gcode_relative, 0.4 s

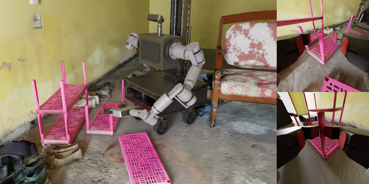R 55 -509 252, 95 18 -25, 16 -98 -7, 3. L 424 -43 254, 0 -96 -26, -100 2 -9, 106. Camera 1239 1547 1042, -52 -78 -34, -83 56 0

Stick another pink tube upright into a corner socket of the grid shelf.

T1 G91 G1 X0.0 Y-1.6 Z-2.9 A0.0 B0.0 C0.0 S0.0
T2 G91 G1 X0.0 Y0.0 Z0.0 A0.0 B0.0 C0.0 S105.8
